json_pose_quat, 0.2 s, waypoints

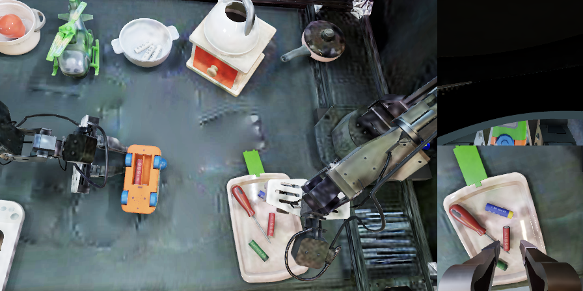R -154 -253 84, -2 2 -100, -23 -97 -2, 23. L -35 59 14, -4 -91 -41, 98 -11 16, 22. Camera -253 3 713, 33 -18 -92, -7 -98 17
{"right": {"position": [-0.154, -0.253, 0.084], "rotation": [0.011, -0.993, 0.114, 0.009], "gripper": 0.023}, "left": {"position": [-0.035, 0.059, 0.014], "rotation": [0.407, 0.654, 0.528, -0.357], "gripper": 0.022}}

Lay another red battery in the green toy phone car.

{"right": {"position": [-0.153, -0.257, 0.077], "rotation": [0.002, -0.994, 0.113, 0.001], "gripper": 0.024}, "left": {"rotation": [0.407, 0.654, 0.528, -0.358], "gripper": 0.000}}
